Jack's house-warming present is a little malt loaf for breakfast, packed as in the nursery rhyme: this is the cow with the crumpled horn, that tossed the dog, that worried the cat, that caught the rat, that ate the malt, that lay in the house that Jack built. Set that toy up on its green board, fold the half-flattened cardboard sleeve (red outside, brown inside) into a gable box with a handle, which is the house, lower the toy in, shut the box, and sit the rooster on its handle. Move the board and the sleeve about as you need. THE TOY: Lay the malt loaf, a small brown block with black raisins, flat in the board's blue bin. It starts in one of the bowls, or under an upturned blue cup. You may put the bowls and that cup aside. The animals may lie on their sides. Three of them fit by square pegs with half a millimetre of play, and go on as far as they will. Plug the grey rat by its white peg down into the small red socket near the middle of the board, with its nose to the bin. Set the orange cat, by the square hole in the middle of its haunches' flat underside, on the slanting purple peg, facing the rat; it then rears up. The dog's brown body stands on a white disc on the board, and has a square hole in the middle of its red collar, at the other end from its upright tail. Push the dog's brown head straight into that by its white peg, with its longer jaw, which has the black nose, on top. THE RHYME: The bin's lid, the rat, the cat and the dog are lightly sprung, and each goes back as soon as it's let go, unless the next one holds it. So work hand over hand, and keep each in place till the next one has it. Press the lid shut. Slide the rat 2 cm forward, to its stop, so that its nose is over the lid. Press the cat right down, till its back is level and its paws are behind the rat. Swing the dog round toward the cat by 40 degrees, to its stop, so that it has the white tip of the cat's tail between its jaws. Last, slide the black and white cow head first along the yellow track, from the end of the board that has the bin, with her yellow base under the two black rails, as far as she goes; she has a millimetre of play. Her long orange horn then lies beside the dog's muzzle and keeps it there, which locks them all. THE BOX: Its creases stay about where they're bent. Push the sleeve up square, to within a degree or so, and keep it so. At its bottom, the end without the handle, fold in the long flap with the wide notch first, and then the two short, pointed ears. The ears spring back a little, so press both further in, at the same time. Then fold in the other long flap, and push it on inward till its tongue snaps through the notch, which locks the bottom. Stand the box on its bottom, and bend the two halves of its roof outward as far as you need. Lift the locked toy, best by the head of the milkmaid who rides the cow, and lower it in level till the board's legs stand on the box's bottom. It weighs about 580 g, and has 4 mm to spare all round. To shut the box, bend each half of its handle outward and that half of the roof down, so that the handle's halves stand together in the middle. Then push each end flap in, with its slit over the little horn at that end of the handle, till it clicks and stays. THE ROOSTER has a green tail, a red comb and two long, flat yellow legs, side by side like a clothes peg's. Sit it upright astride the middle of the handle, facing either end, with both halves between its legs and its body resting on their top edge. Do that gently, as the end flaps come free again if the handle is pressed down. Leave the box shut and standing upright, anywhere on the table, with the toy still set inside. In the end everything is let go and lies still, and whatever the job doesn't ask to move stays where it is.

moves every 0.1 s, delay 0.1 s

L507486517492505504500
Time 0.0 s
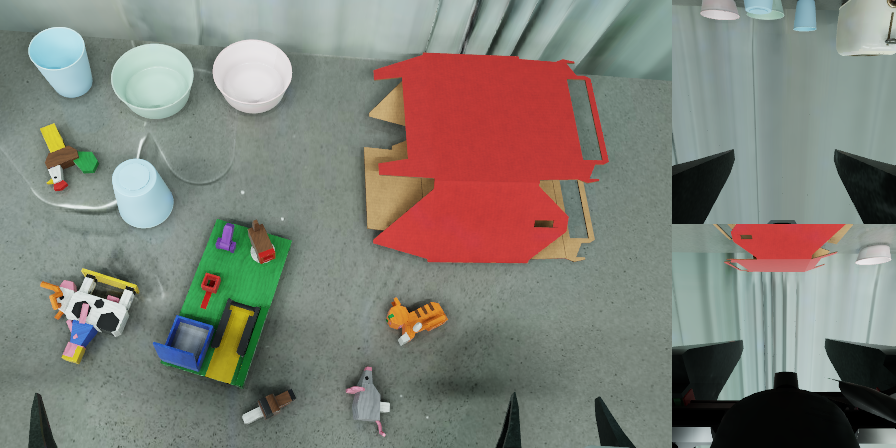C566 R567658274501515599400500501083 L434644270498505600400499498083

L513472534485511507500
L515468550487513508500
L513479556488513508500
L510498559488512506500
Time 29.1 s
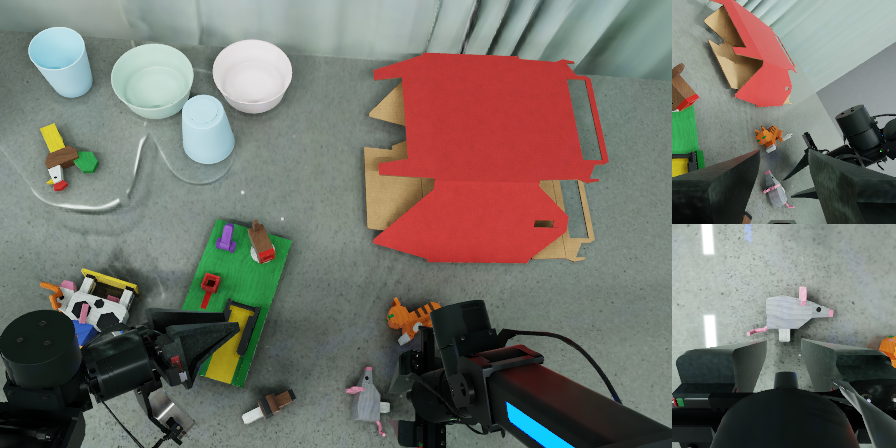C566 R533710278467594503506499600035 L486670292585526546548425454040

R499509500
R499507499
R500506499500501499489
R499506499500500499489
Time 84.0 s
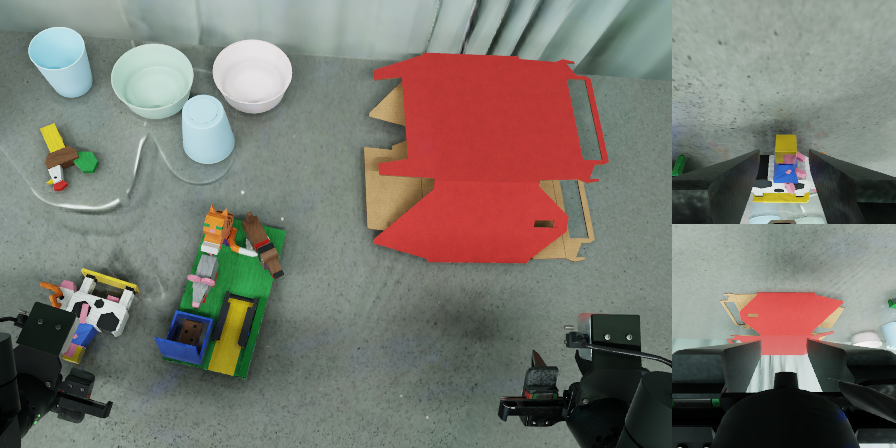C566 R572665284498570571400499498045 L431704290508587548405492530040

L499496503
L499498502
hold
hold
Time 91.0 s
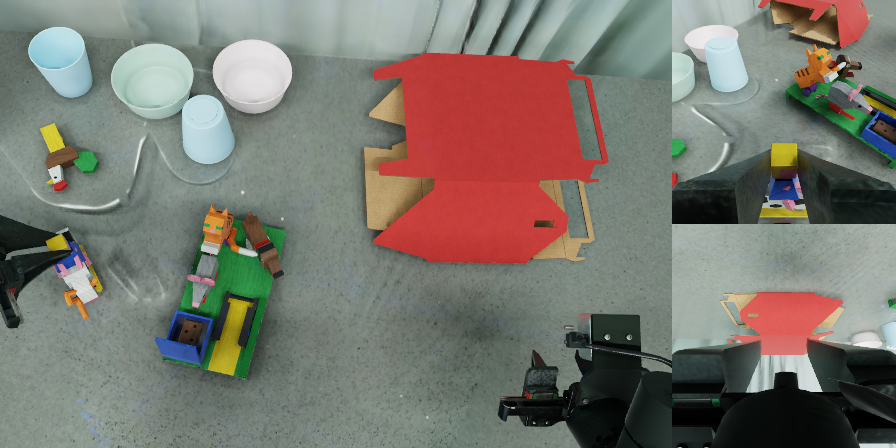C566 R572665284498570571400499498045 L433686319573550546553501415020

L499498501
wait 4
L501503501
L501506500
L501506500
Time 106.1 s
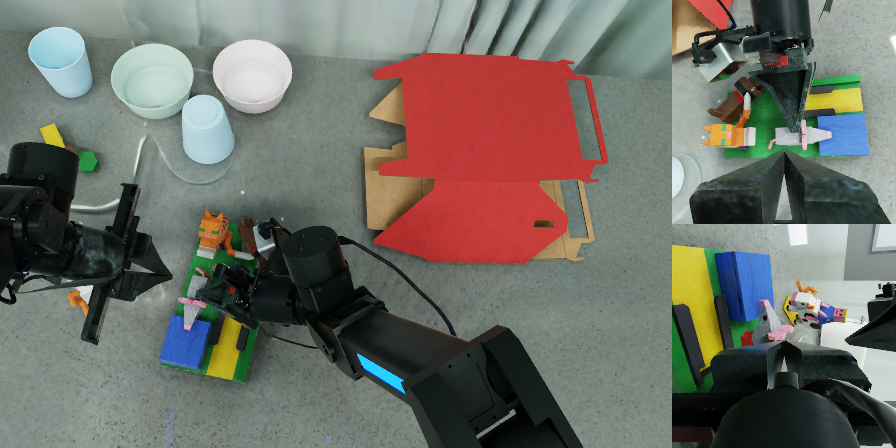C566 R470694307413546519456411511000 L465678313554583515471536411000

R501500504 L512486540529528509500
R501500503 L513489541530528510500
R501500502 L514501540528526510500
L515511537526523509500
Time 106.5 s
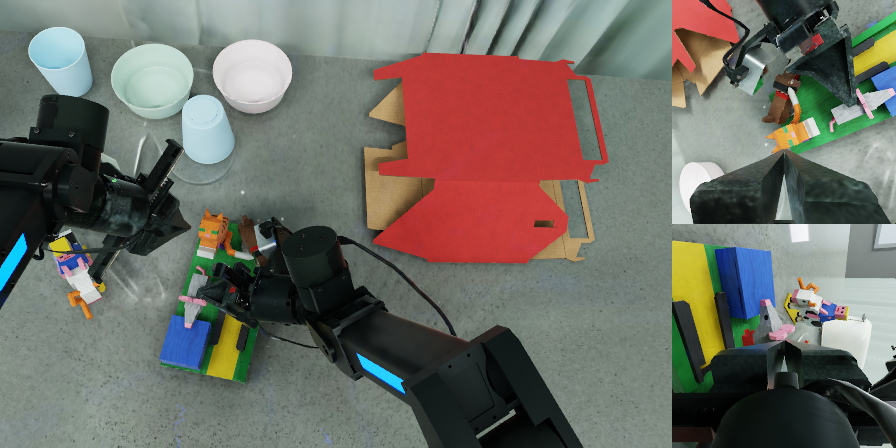C566 R470694308414546520455411511000 L469676328551582525440555441000

L516521528516515505500
L518523522509507502500
L512512514505502500500
L505500509504501499500
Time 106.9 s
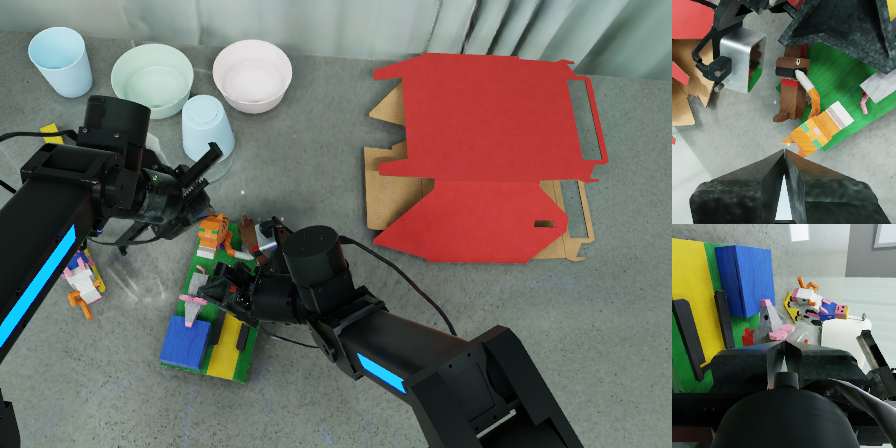C566 R471694308414546521455411511000 L475687334550582527431557456000

L500492507504500499500
L499493506503500499500
L500493505503500499500
L500493505503500499500
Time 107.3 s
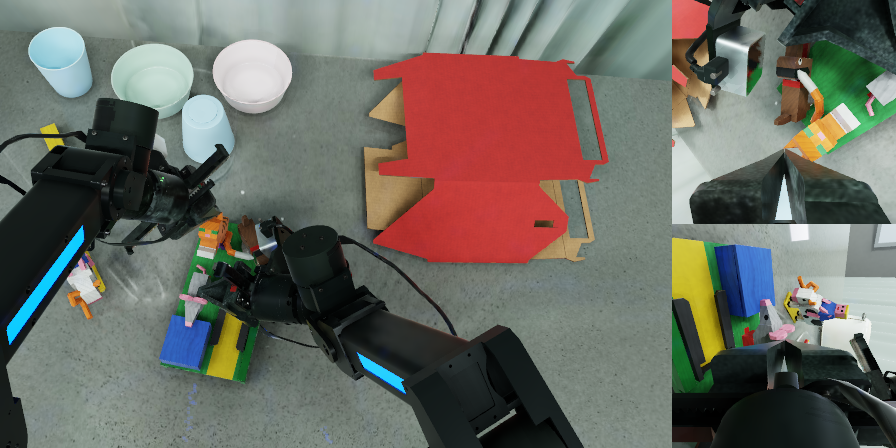C566 R471694308414546521455411511000 L475686335550582528431557456000

L500494504
L500495503
L500496502
L500498501
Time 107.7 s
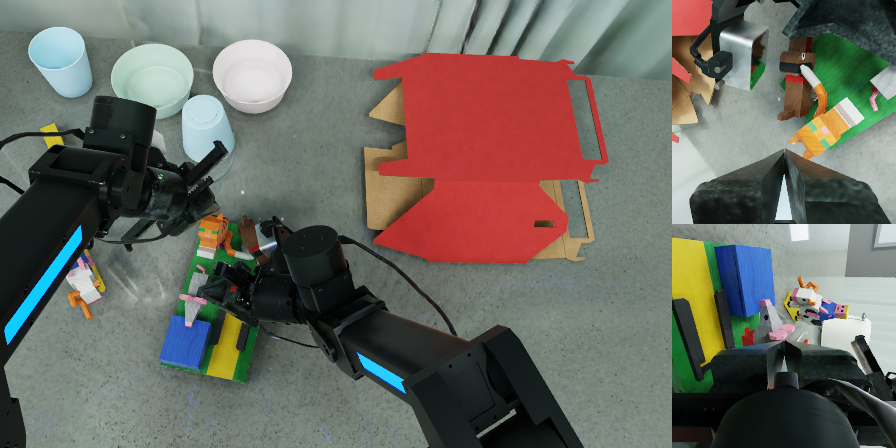C566 R471694308414546521455411511000 L475685336550581530431558457000

hold
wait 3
L497501495500499500500
L494502490500498500500
L493505487
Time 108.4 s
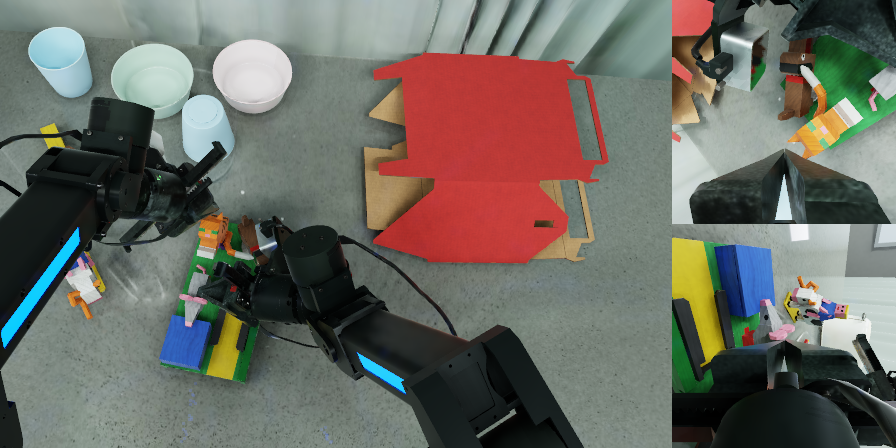C566 R471694308414546521455411511000 L474685334550581531431559457000

L495508487
L496507486
L497504484
L496506482
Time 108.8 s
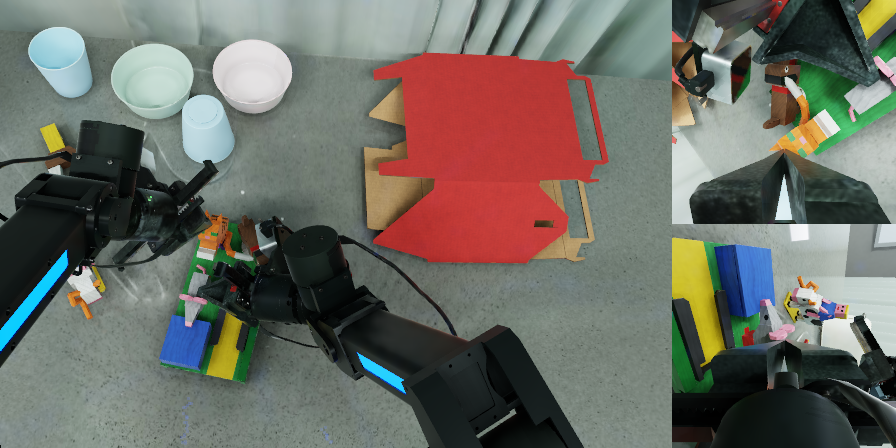C566 R471694308414546521455411511000 L473687329550580532432559457000

L496507483
L497506489
L498508491
L498509491
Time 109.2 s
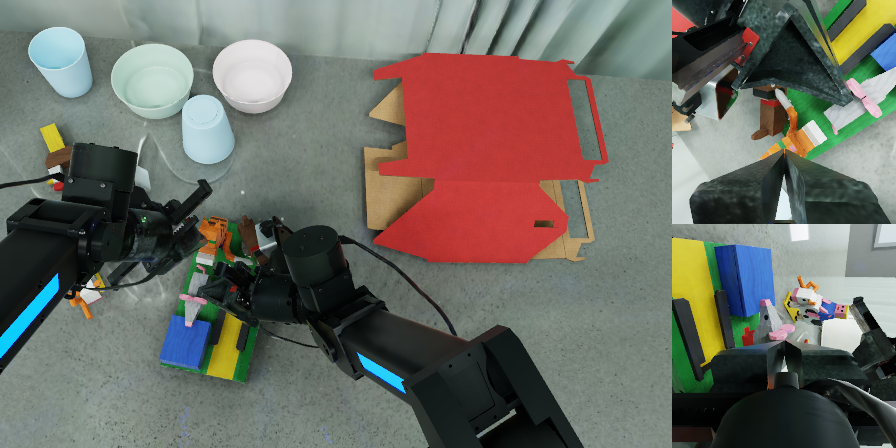C566 R471694308414546521455411511000 L472688325551580532432560457000

L497510490
L498509492
L498510493
L498511492
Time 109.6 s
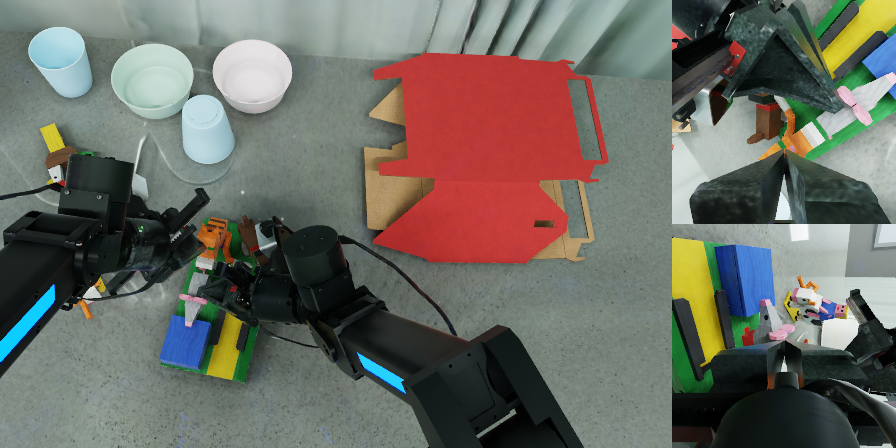C566 R471694308414546521455411511000 L472688323551579533433561458000

L497513491
L497514491
L498512493
L498510496498499502500
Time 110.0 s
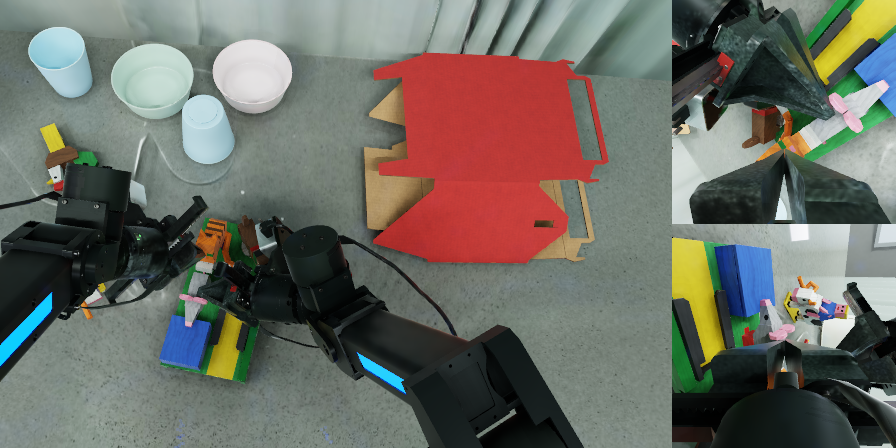C566 R471694308414546521455411511000 L471690321552579532433561457000

L498509498
L498509498
L498509498
L498510498
L499509498
L498509498
L498510498499499503500
L499508498499500502500
L499507499
L499510498
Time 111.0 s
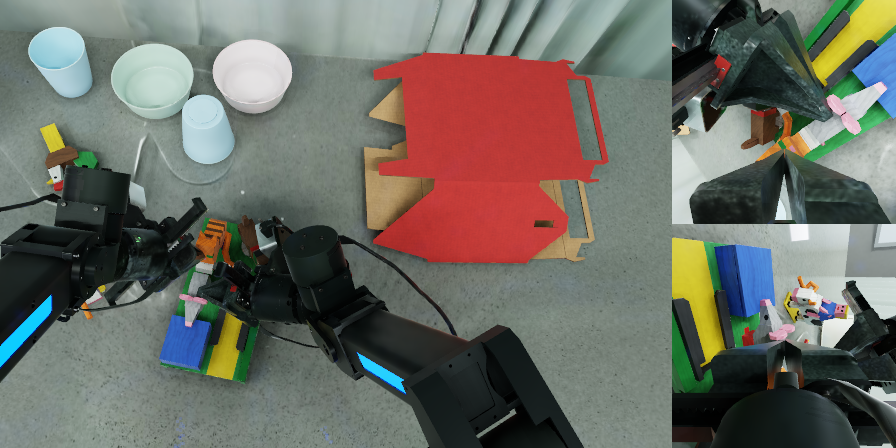C566 R471694308414546521455411511000 L471689321552579533434562458000

L498514497498499503500
L498514497498499503500
L498514496498499503500
L497514496497499503500
L497514496497499503500
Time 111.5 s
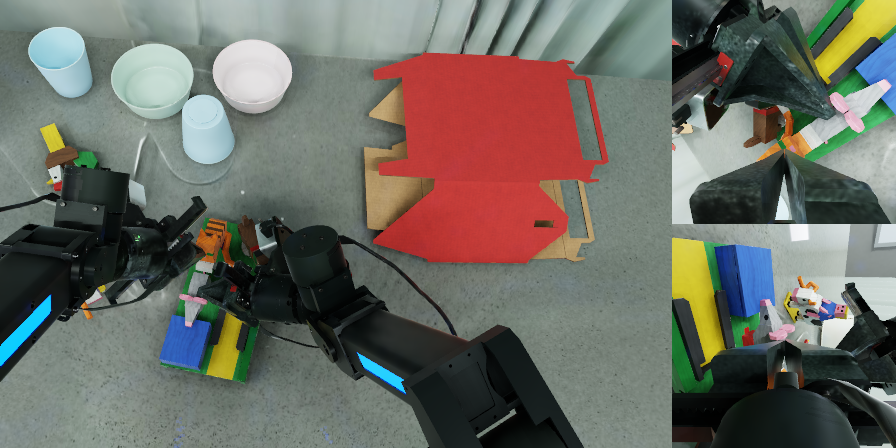C566 R471694308414546521455411511000 L471689321553578534434563458000

L497514496497499504500
L497514495497499504500
L497514495497499504500
L497514495497499504500
L497514495497499504500
L497512497498499503500
L498509498498499502500
L498513497498499502500
L498516495497499503500
L497519494496499504500
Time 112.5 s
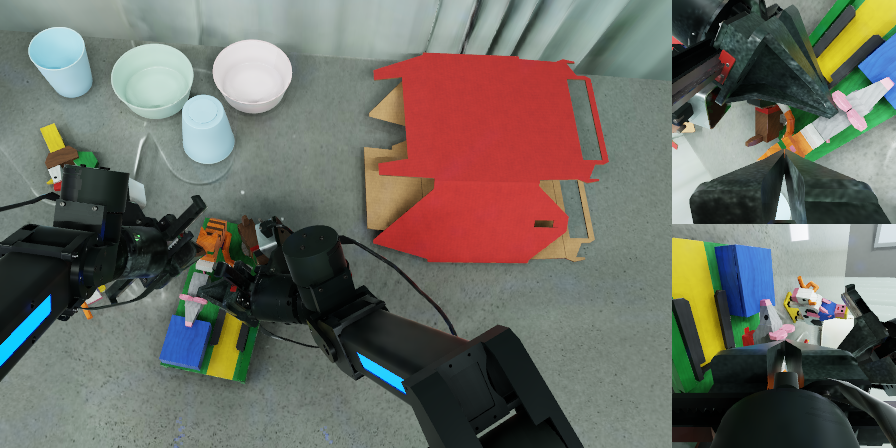C566 R471694308414546521455411511000 L472689322553577535434564459000

L496519493495499505500
L496519493496499505500
L496519493495499505500
L496519493495499505500
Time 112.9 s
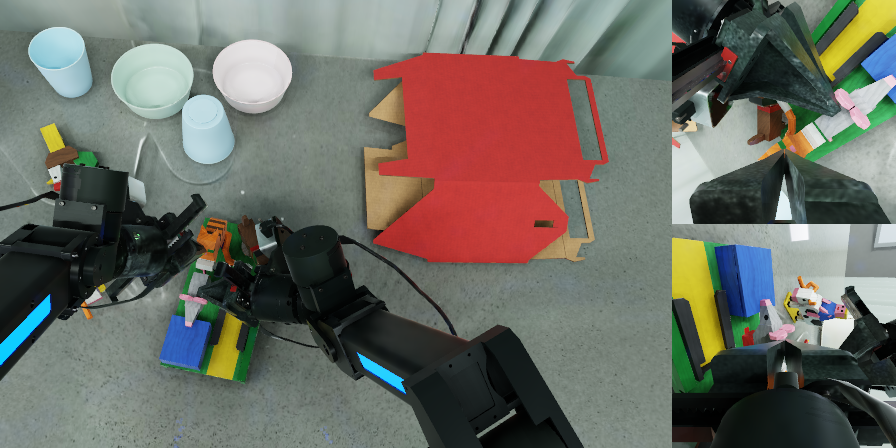C566 R471694308414546521455411511000 L472689322554577535435564460000

L496520492495499505500
L496520491495499505500
L496520491495499505500
L495520491495499505500
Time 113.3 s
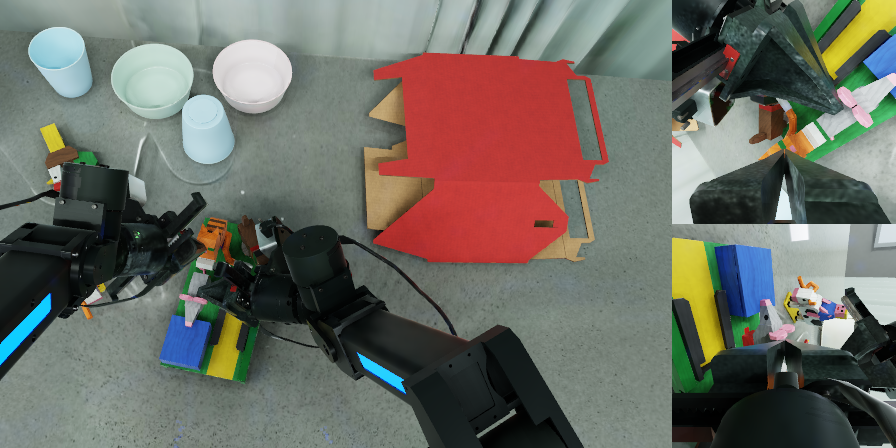C566 R471694308414546521455411511000 L472689323554577535435564460000

L495520490495499505500
R499500499 L498510495497499502500
R499500497 L500500501500500500500
R499500497 L499495502497500503500
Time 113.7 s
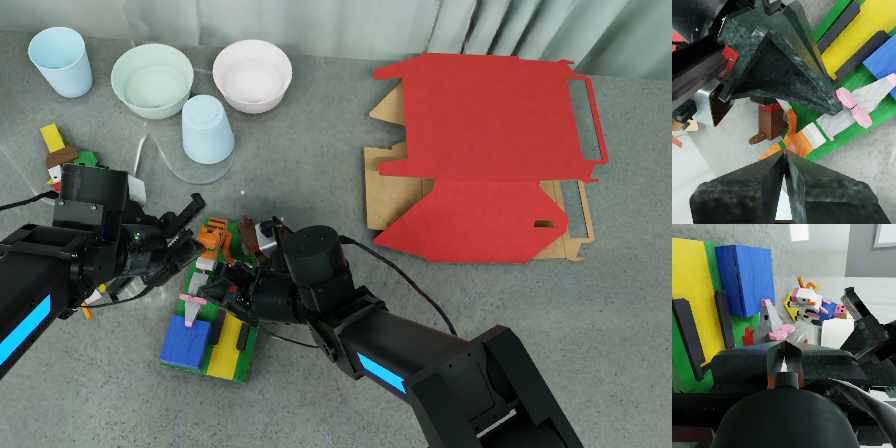C566 R471694308414546521455411511000 L472689323554577535435564460000

R499500497 L499490502494499505500
R499500498 L501490507494499505500
L502495510495499503500
L502500507496500501500
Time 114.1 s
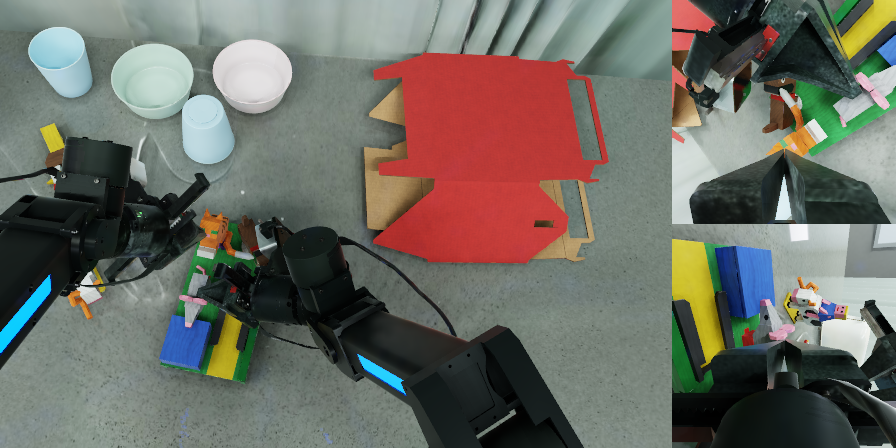C566 R471694308414546521456411511000 L472683327551579533433561458000

L501503506497500501500
L502504508
L502504508
L502505506
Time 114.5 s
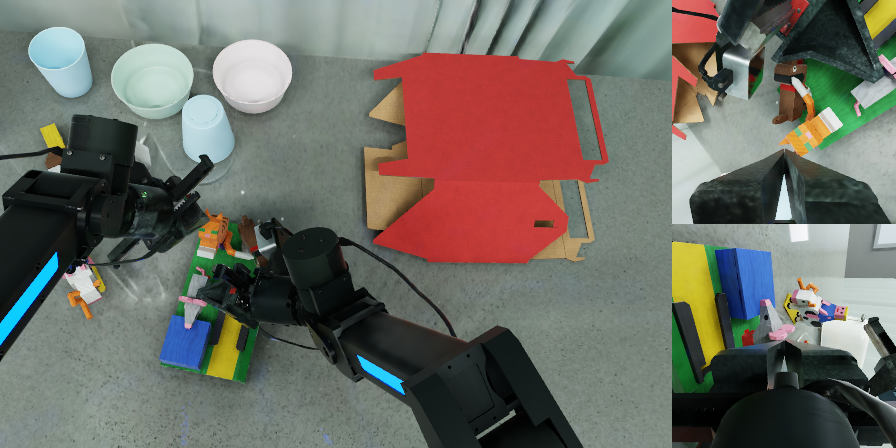C566 R470694308413546521456411511000 L473682331551580533432560458000

L502505504
L501508502
L501511501
L501513501
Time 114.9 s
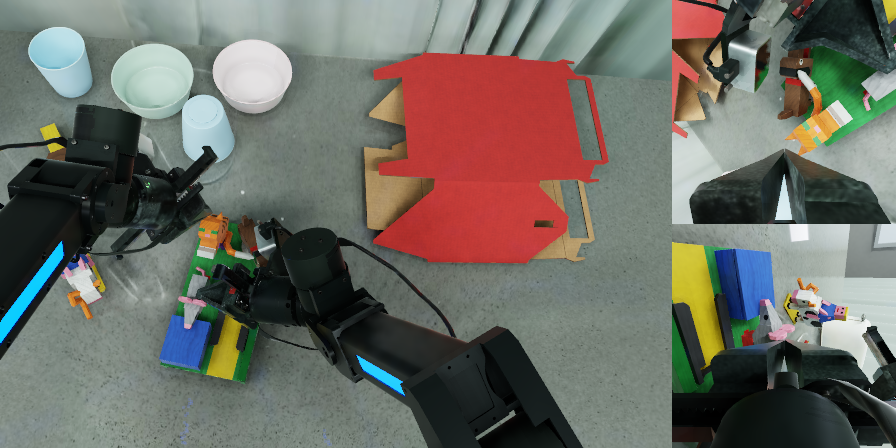C566 R470694308414546521455411511000 L473683333551580532432560457000

L501510501
L501506500
L500505500
L500505500
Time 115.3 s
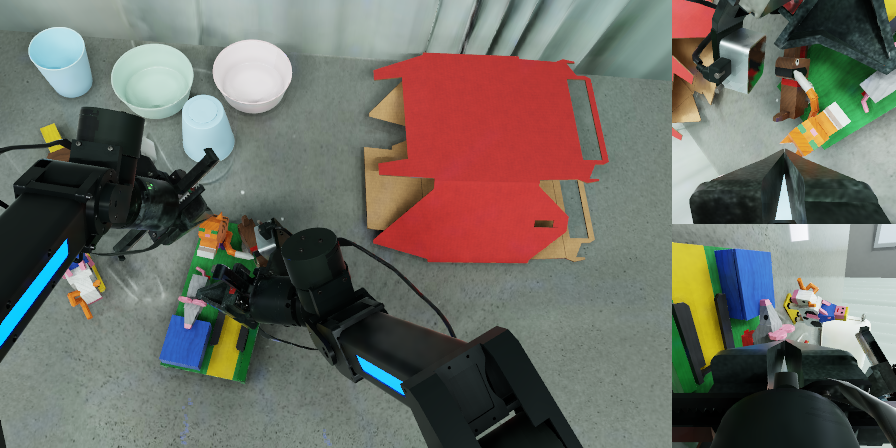C566 R470694308414546521455411511000 L473684333551580532432560457000

L500505499
L500505499
L500504499
L500503499
hold
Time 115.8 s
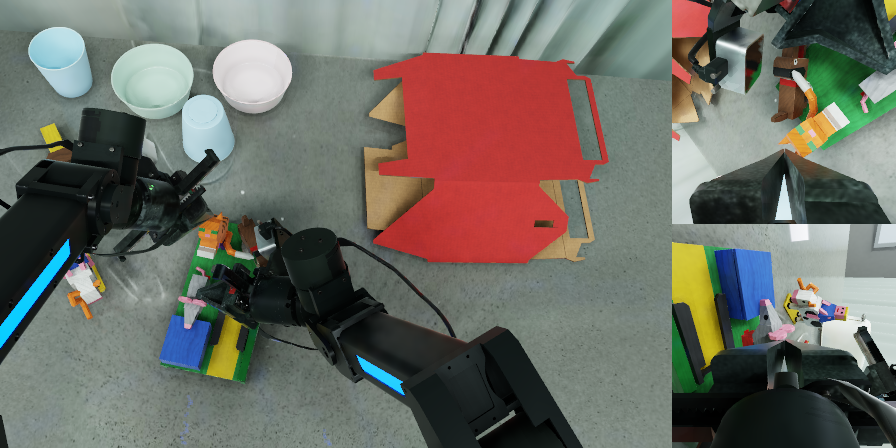C566 R470694308414546521455411511000 L473685333550581531432559457000

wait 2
L500503500
L500505500
L500507500
L500507500
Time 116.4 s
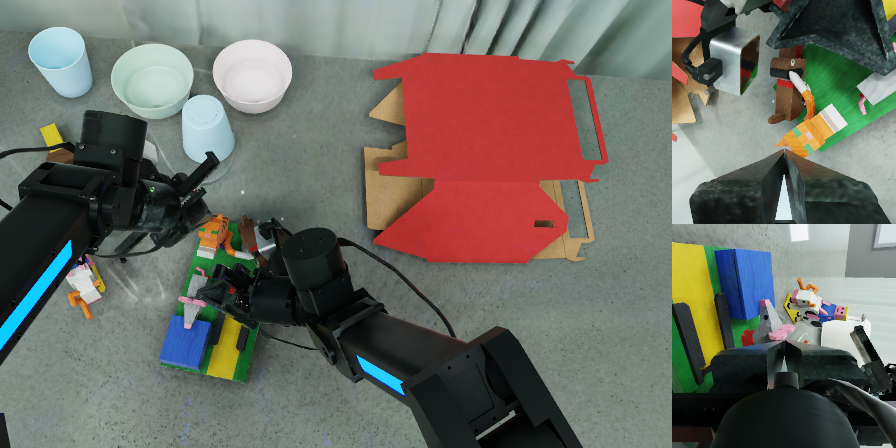C566 R470694308414546521455411511000 L473687333550581531432559456000

L500504500
L500502499
L500502498
L500501498
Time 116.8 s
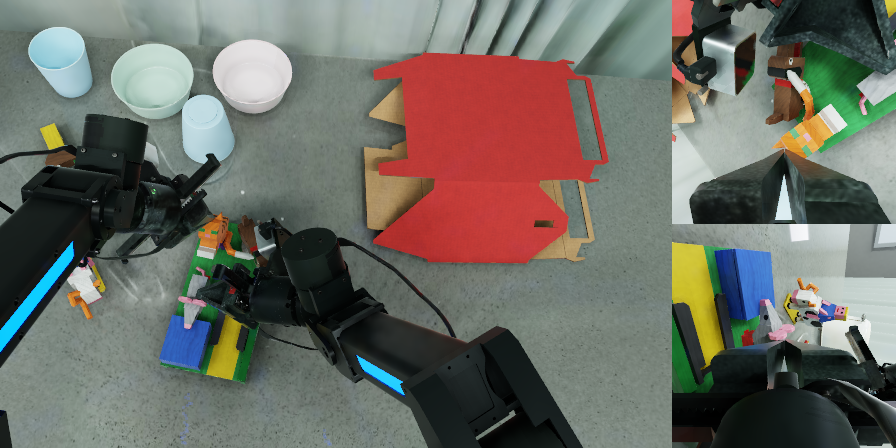C566 R470694308414546521455411511000 L473687333550580532432560457000

L500501498
L500501498
L500501498
L500501498
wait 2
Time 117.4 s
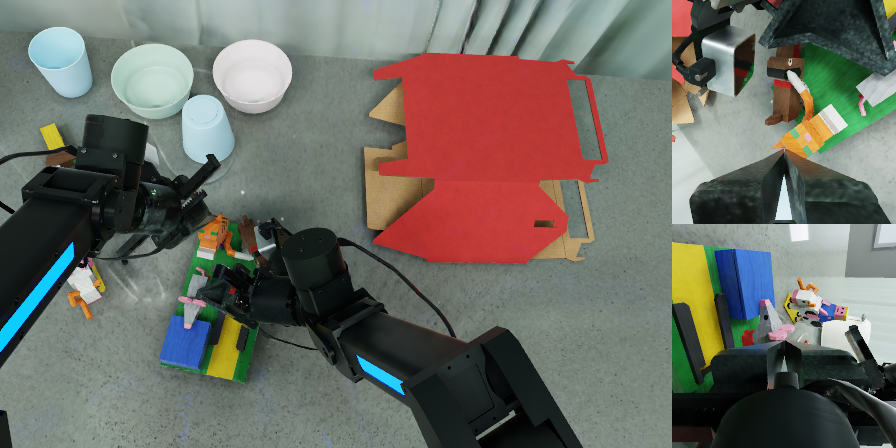C566 R470694308414546521455411511000 L473688333550581532432559457000

L499500495
L498500491
L497500489
L496501489
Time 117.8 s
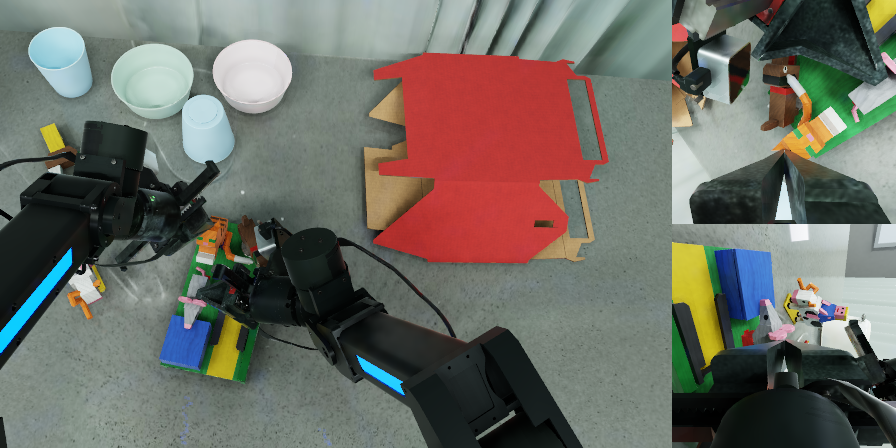C566 R470694308414546521455411511000 L473688330550581531432559456000

L496502490
L496502490
L496503490
L496503491
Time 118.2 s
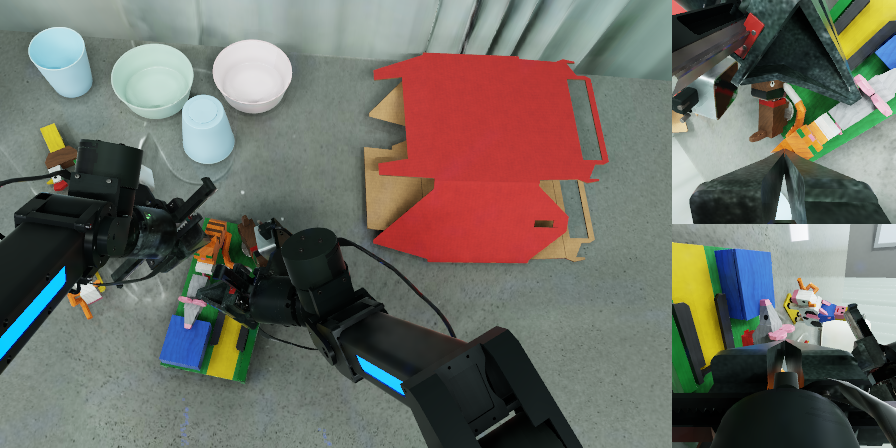C566 R470694308414546521455411511000 L472690324550581530432559456000

L497500497
L497500499
L497500499
L497501498
